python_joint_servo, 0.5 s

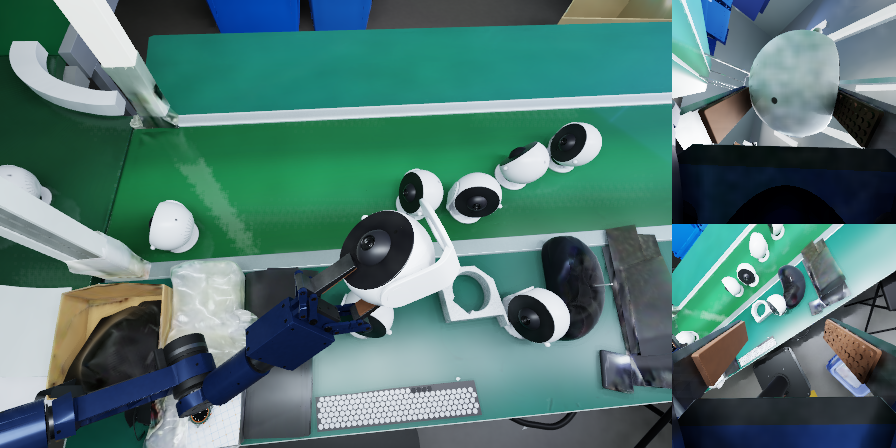R joints 92 -39 -145 -54 -140 -89, 236 -499 468, 49 4 -87, -45 -84 -29, 75. L joints 31 72 -71 102 65 67, 472 -52 381, 43 -76 50, 23 62 75, 73. Camera 367 1 780, 40 -2 -92, -3 -100 1
right.servo_j([1.610, -0.689, -2.523, -0.947, -2.449, -1.554])
right.gripper.move(0.075)
left.servo_j([0.543, 1.253, -1.238, 1.774, 1.126, 1.171])
left.gripper.move(0.073)

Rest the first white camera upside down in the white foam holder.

right.servo_j([1.209, -0.324, -2.135, -0.707, -2.187, -1.857])
left.servo_j([0.544, 1.253, -1.228, 1.777, 1.129, 1.167])
left.gripper.move(0.033)
